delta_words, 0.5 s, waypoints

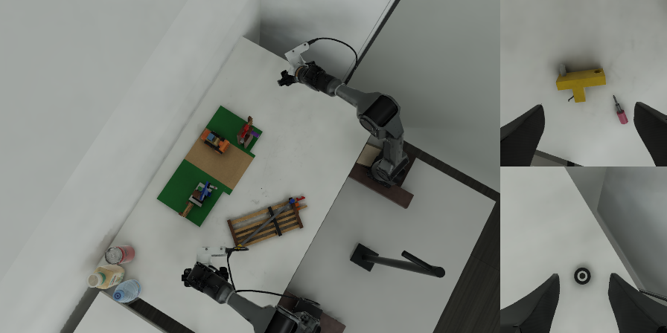R 145 1386 577, -25 86 44, 87 0 50, 44. L -138 1362 -137, -1 99 -11, 100 1 2, 83. Camera 1440, 0 99 17, 100 0 0

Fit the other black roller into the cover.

R near 1 tipaway 0 close 1 L left 8 down 20 away 8 tipaway 6 ccw 7 open 1
